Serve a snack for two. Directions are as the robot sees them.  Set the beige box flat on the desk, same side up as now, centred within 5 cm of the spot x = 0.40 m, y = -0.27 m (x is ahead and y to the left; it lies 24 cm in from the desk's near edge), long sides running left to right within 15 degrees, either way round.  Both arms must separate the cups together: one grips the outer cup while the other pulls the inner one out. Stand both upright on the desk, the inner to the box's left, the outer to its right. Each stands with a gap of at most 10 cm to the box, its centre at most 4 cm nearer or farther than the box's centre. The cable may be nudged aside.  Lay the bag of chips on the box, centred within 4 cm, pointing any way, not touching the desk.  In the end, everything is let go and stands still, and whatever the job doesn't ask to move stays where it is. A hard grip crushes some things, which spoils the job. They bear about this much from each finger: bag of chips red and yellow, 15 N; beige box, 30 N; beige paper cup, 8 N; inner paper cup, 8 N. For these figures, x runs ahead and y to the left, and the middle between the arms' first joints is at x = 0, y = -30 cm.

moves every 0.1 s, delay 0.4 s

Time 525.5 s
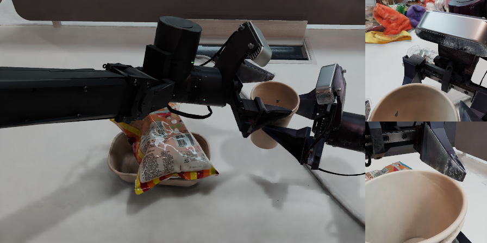C547 R541613362408510538538499592068 L544601366595527516517498402079

L499502499
L499502499
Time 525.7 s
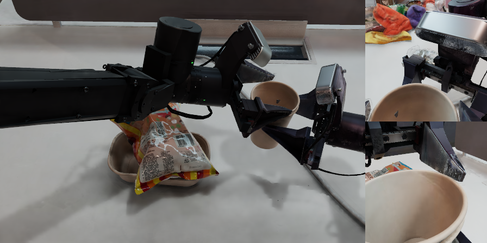C547 R541613362408510538538499592068 L544601366595527516517497402078

L499502500
L499502499
L499502499
L499502500
L499502500
L499502500
L499502500
R500503500 L499499499500500501495
R500506500 L499496500500500501509
R500514500 L499490500
R501520501 L500482500
R501524501 L500475500
R501523501 L499473500
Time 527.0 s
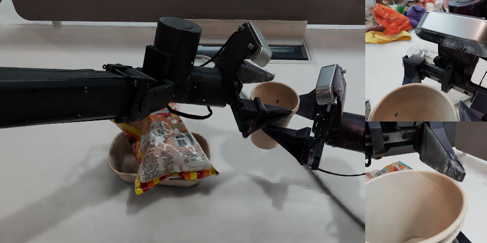C547 R541614362408510538538499592068 L544601366595528516517497402078

R500522500 L499475499
R500522500 L500477499
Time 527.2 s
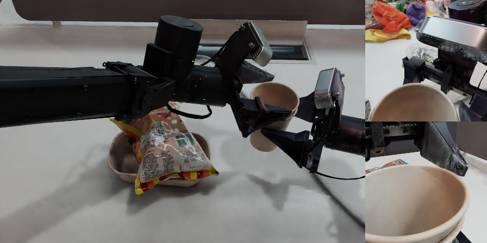C547 R541616362408510538538499593068 L544601366594529516517497402078

R500517500 L500482499
R501512500 L500486499
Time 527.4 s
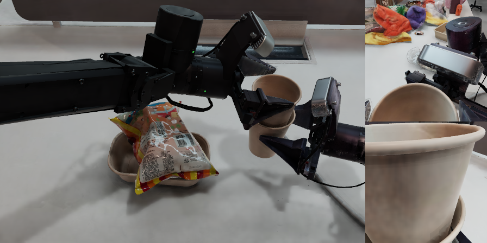C547 R541621362408510538538500592068 L544596366595528516517497402078

R501506501 L500491499
R501503500 L500494499
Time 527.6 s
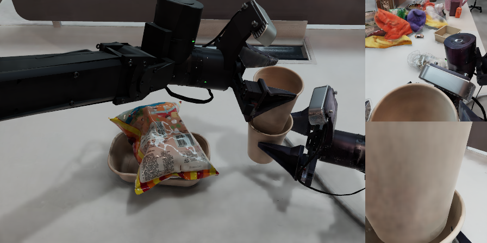C547 R541626362408510538538499592069 L544592366595528516517497402078

R500502500 L500494499
R500502500 L500494499
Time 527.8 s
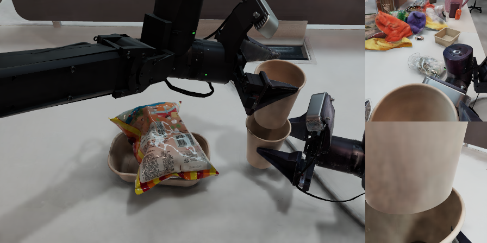C547 R541628362408510538538499592068 L544590366595529516517497402078

R500502500 L500494499
R500502500 L500494499
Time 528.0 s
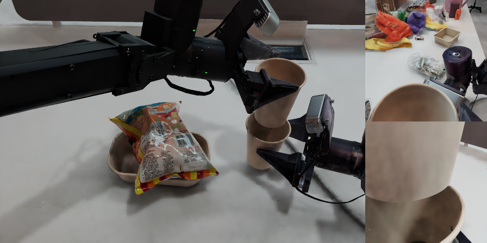C547 R541628362408510538538499592069 L544590366595529516517497402078

R500502500 L500494499
R500502500 L500494499
R501502500 L500494499
L500494499
L500495499
L500497500
hold
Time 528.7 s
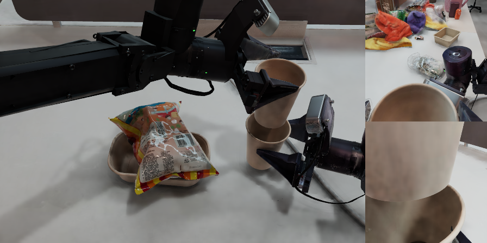C547 R541629362408510538538499592068 L544589366594529516517497402078

hold
hold
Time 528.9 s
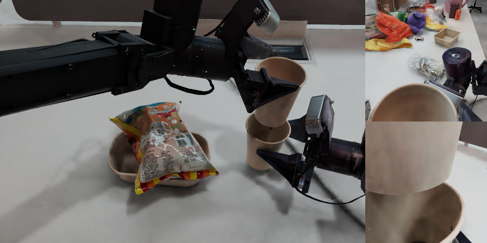C547 R541629362408510538538499592068 L544589366595528516517497402078

R500503501 L491498500500498500500
R500505500 L482498501
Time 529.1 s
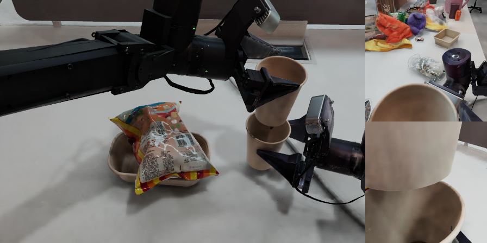C547 R541629362408510538538499592068 L544588366595528516517497402078

R500509501 L461496504500494500500
R500512501 L446495504500492500500
R500511501 L435494505501491499500
R500508501 L431495504501491499500
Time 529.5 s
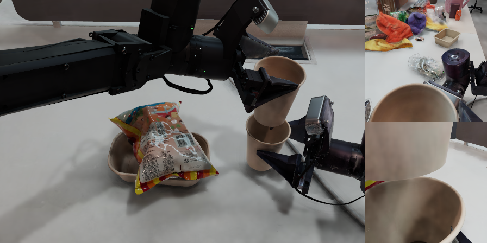C547 R541630362408510538538500592068 L542588365594529517518497402078

R500505501 L430500502500491499500
R500503501 L428502501501491500500
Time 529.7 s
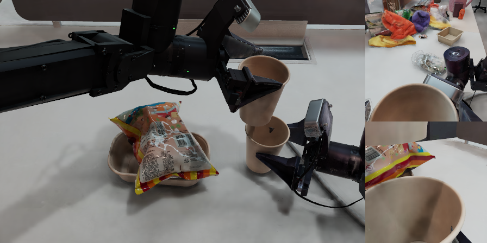C547 R541633361408511538538500592068 L531587366593530523525496403078

R500502501 L428503501501492500500
R501502501 L428503500500492500500
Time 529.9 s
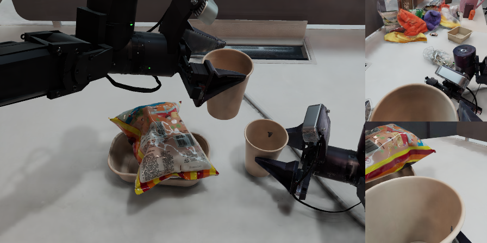C547 R541634361408511538538500592068 L520585367592529528530497405078

R501502501499501500520 L428506499499492500500
R500502501499501500520 L429508499499493500500
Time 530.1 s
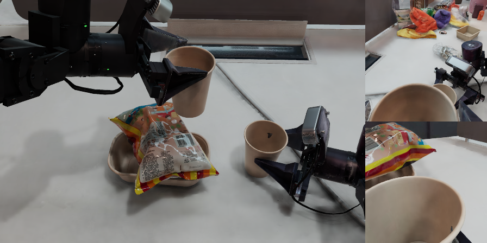C547 R541635361408510538538499593069 L506585368589528535537497407078

R500501501500501500512 L435519499499493500500
L441529498499492500500
